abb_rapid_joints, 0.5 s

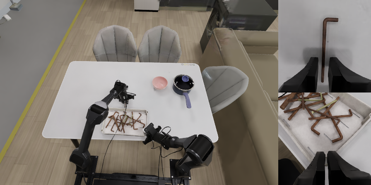R joints 46 86 -15 1 -21 -2, 203 -80 54, 48 50 -72, 72 -69 0, 2. L joints -21 141 -118 -4 68 -20, 456 90 14, 3 -8 -100, -2 -100 8, 15. Camera -140 -42 1045, 56 2 -83, 4 -100 0
T_ROB_R: MoveAbsJ [46.1,86.0,-15.2,1.4,-20.8,-1.6], vmax, fine, tool0;
T_ROB_R: g_MoveTo 1.7;
T_ROB_L: MoveAbsJ [-21.5,140.8,-117.6,-4.2,67.9,-19.8], vmax, fine, tool0;
T_ROB_L: g_MoveTo 15.1;

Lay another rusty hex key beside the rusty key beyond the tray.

T_ROB_R: g_MoveTo 2.5;
T_ROB_L: MoveAbsJ [-21.5,126.7,-100.4,-3.4,61.9,-15.0], vmax, fine, tool0;
T_ROB_L: g_MoveTo 15.5;
